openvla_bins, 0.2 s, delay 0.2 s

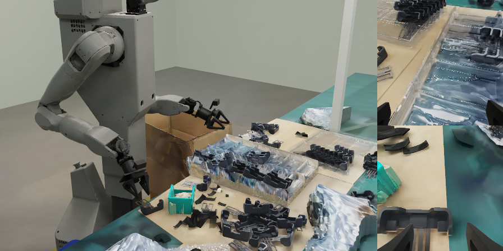R -183 271 1681, 47 81 -34, -79 21 -58, 49. L 184 -4 2161, 87 46 -17, -34 33 -88, 89. Camera 909, 0 -94 -34

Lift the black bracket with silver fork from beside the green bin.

131 136 127 128 130 127 141 128 128 128 128 128 128 255
